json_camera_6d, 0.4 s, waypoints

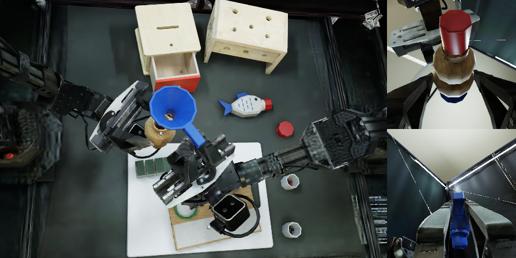R 2 16 485, 3 -50 -86, 75 -56 35, 14. L -61 -1 585, 80 28 -53, 51 -77 37, 52. Camera 863, 17 -32 -93
{"right": {"position": [0.002, 0.016, 0.485], "rotation": [0.658, 0.661, -0.361, 0.752, -0.557, 0.353], "gripper": 0.014}, "left": {"position": [-0.061, -0.001, 0.585], "rotation": [0.303, 0.566, 0.767, 0.515, -0.774, 0.368], "gripper": 0.052}}

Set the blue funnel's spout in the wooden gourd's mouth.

{"right": {"position": [-0.001, 0.009, 0.492], "rotation": [0.653, 0.653, -0.385, 0.757, -0.546, 0.358], "gripper": 0.000}, "left": {"position": [-0.061, -0.001, 0.585], "rotation": [0.303, 0.567, 0.766, 0.516, -0.773, 0.369], "gripper": 0.039}}
